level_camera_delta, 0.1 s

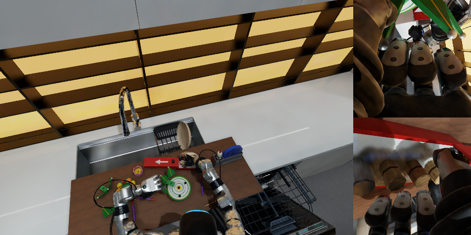R 23 985 457, -61 75 -25, 36 -1 -93, 31, tips 11 -84 145, 10 -127 143, 12 -90 92, 28 -90 92, 44 -95 87. L -80 912 294, 45 86 25, 85 -50 20, 4, tips -4 105 129, -7 119 129, 0 97 84, 14 99 85, 28 102 82. Camera 1038, -1 78 63, 100 1 0

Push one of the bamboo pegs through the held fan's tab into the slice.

R496505499500500498498t500501500i500500500m500500500 L501503500499500501496t500500500i500500500
